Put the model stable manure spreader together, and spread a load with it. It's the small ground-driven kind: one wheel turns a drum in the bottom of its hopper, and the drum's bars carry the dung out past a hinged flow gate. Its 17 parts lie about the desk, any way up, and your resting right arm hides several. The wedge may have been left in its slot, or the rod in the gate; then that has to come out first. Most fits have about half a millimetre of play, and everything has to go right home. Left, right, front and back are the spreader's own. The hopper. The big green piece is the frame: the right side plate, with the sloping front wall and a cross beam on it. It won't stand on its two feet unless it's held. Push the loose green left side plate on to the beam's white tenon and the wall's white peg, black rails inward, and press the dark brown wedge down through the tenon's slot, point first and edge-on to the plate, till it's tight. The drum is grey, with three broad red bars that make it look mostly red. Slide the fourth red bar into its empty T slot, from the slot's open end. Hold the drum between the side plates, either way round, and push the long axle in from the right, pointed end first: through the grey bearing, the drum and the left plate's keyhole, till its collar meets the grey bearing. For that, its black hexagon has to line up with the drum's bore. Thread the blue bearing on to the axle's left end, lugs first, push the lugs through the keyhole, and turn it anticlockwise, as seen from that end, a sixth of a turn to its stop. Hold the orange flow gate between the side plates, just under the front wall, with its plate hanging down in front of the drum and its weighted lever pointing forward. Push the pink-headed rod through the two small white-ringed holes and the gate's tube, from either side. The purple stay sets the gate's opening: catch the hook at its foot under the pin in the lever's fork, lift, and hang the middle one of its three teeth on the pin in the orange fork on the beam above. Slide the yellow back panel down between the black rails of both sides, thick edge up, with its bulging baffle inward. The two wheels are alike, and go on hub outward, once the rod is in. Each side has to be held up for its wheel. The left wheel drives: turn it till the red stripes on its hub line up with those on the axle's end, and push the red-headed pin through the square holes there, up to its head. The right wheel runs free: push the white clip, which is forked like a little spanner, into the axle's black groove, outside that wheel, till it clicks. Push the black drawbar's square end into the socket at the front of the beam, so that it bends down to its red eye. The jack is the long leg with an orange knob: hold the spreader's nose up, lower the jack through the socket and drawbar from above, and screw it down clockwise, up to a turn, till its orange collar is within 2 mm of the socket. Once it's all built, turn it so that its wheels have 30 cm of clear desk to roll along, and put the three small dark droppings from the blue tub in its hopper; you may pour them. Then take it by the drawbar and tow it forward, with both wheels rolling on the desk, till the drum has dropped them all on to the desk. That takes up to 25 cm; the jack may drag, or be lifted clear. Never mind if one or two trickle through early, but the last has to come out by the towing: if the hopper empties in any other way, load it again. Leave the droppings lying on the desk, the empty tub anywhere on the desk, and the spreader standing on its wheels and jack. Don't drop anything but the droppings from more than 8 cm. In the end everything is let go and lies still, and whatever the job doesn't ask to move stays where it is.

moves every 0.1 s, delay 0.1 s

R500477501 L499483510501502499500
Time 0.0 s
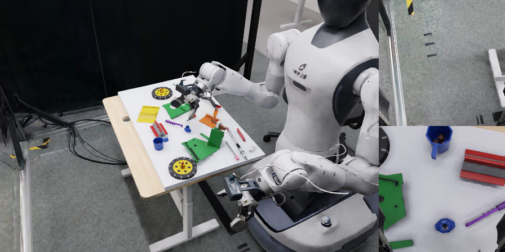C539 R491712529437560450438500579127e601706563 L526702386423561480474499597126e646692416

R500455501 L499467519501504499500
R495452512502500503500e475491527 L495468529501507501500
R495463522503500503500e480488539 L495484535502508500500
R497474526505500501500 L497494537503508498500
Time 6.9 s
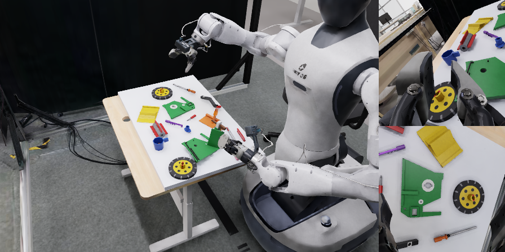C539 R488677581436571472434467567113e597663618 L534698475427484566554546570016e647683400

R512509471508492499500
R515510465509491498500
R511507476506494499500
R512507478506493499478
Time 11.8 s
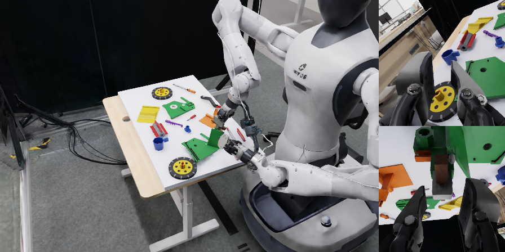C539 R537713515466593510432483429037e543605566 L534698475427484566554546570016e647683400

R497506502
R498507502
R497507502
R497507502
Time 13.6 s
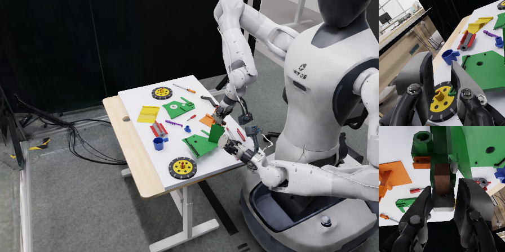C539 R535709514470595506430482431024e546603572 L534698475427484566554546570016e647683400

R476484490486508494490
R476486490485508493490
R477487490485508494490
R476487491486508494490
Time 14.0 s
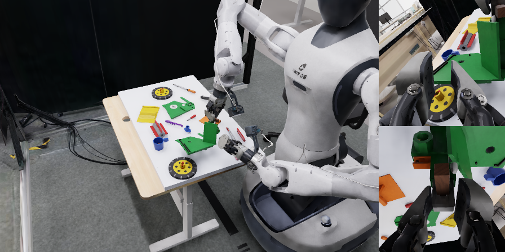C539 R527703510479597488422476443024e550607586 L534698475427484566554546570016e647683400

R477486491486507493490
R476485490485508494490
R476485489485508494490
R485491494492504496490 L491504509
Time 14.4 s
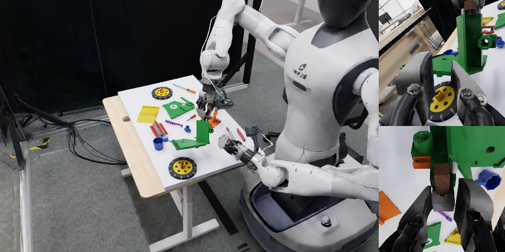C539 R517698505487594468413474458024e552612593 L534698475427484566554546570016e646684401

R493497499 L483506516
L481506517
R500498498 L484505513
R500498498 L492503507
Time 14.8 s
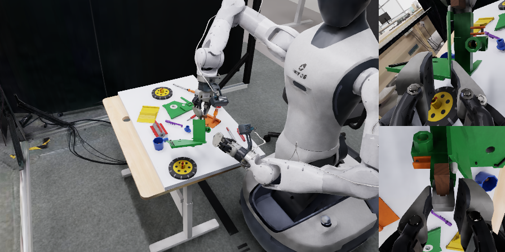C539 R516697505488594467412474460024e553613594 L528700480427484566554546570016e642685405

L494501506
L492502506
L492501508
L493501506
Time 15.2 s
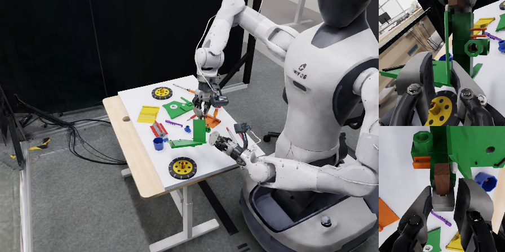C539 R516697505488594467412474459024e553613594 L525701483427484566554546571016e638686408

L494501505
L495501504
L495501505
L495500505
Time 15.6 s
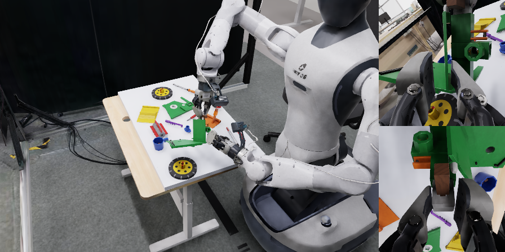C539 R516697505488593467412474459024e553613594 L523701485427484566554546571016e636687410

L497500503
hold
hold
hold
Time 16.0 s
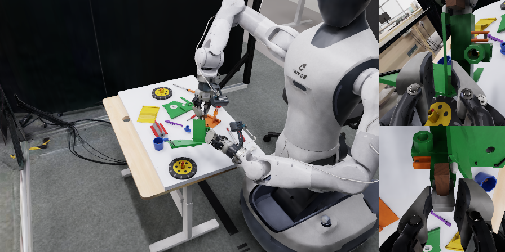C539 R516697505488593467412474459024e553613594 L522702486427484566554546570016e634687411

hold
L494498506
L490497511501499501500
L490496512
L492498509
L495499504
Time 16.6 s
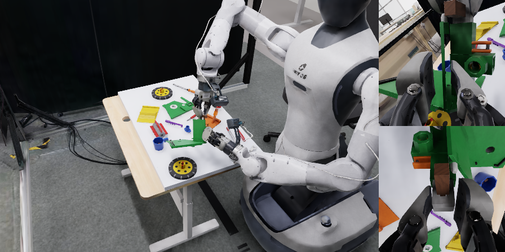C539 R516697505488593467412474459024e553613594 L519700490427483566553545571016e632687414

L495499504
L495500504
L494499505
L494499505
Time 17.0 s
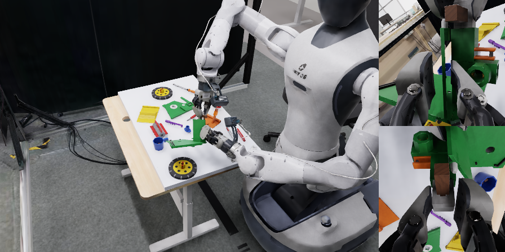C539 R516697505488593467412474459024e553613594 L516700492426483566553545571016e629687416

L495499505
L496499503
L498500501500500500484
L500500500500500500485
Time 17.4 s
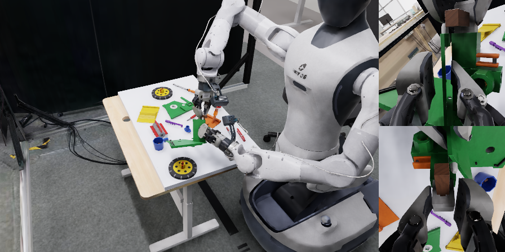C539 R516697505488593467412474459024e553613594 L515699493426483566553546571012e628687417

L500500500500500500494
hold
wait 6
R500500501500500500514
R500500501500500500507
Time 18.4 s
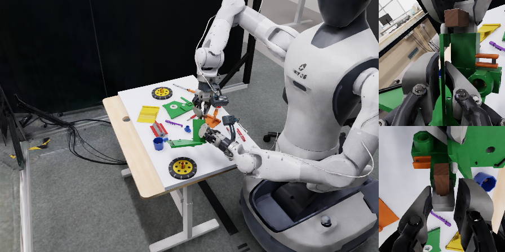C539 R516697505488593466412474460025e553613594 L515699493427483566553546571004e628687417

hold
hold
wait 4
R501492503
R503483507
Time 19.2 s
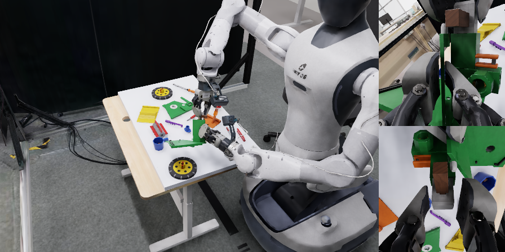C539 R516696505488593466412474459031e553613594 L515700493426483566553546571004e628687417

R505479500
R507480494501500501500
R506487491502500502491
R503492491501500502491
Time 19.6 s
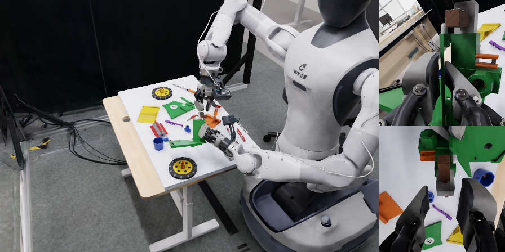C539 R518689505488594468412475460029e555610595 L515700493426483566553546571004e628687417

R503496493501499501494
R503496494
R503497494
R503497493
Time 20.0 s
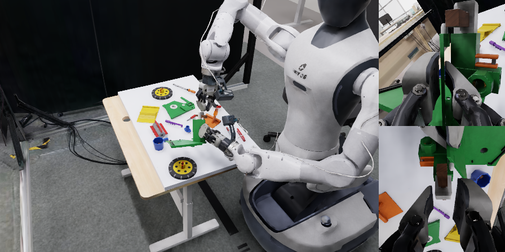C539 R519688503487594469413474459022e554608593 L515700493426483566553546571004e628687417

R503497494
R502499497
hold
hold
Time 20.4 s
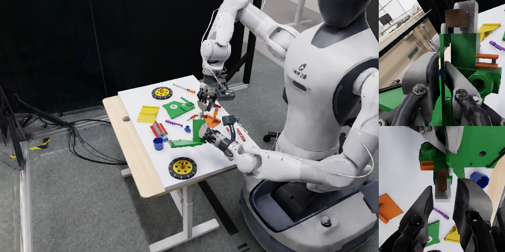C539 R520687501487594469413474459022e554607592 L515700493426483566553546571004e628687417

hold
R499504498
R499507497
R499507497499500499500
R499506497
R499506497499500499500
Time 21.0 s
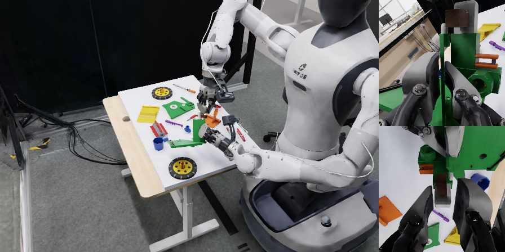C539 R520689500487594468413474459022e553607591 L515700493426483566553546571004e628687417

R499507497498500499500
R499506497
R500503499499501500479
R500501500500501500479
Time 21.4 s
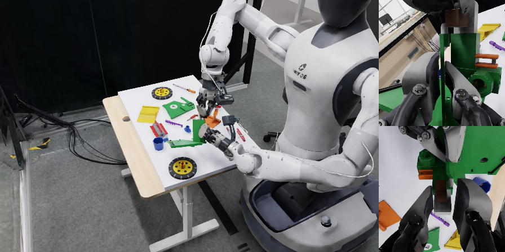C539 R519691499487593467413474459016e552609590 L515700493426483566553546571004e628687417

R500500500500500500490
R500500500500500500491
R500500500500500500491
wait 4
R502498497
R503496495
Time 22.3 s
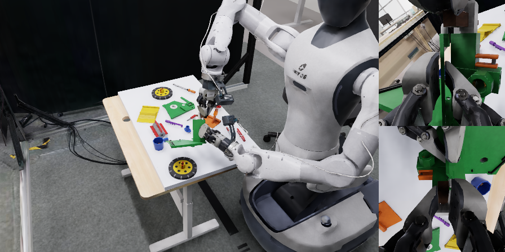C539 R519691499487593467412474460011e552608590 L515700493426483566553546571004e628687417

R504495494
R504496494
R503497495
R503496495
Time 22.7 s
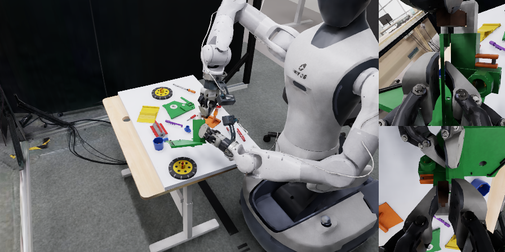C539 R521690497487593467412474460011e551607589 L515700493426483566553546571004e628687417

R504496495
R504496495
R502498497
hold
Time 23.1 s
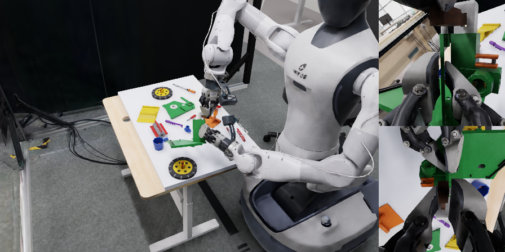C539 R522689495487593467412474460011e551606587 L515700493426483566553546571004e628687417

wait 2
R504495494
R508491489
R510489486
R509490487
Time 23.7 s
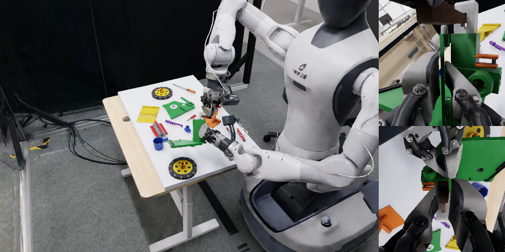C539 R524687492487593467412474460011e551604586 L515700493426483566553546571004e628687417

R507486492
R506483497
R502481508501502500491
R499482517502504499491
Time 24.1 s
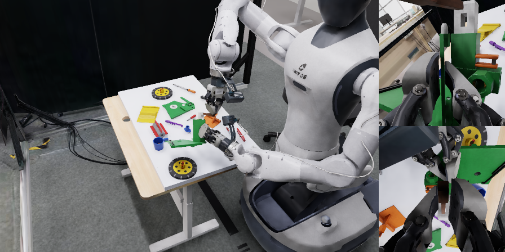C539 R527682490488594467412474460011e552601584 L515700493426483566553546571004e628687417

R494488527504507499491
R492495534506509498491
R495498522503505499491
R495505521503505499491
